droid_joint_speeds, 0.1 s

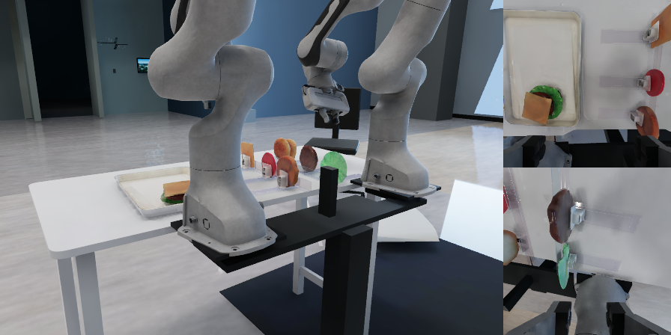R joints 4 -22 -4 -166 7 109 37, 208 -277 187, -55 14 -82, 2 -98 -18, 29. L joints -15 -35 -18 -163 -16 120 28, 251 135 256, -15 1 -99, -5 -100 -1, 78. Camera -683 689 349, 79 -56 -25, -58 -82 0

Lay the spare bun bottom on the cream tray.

[0.04, 0.41, -0.03, -0.10, 0.09, 0.21, -0.14, 0.61, -0.28, 0.58, -0.38, 0.07, -0.36, 0.44, -0.32, 0.52]
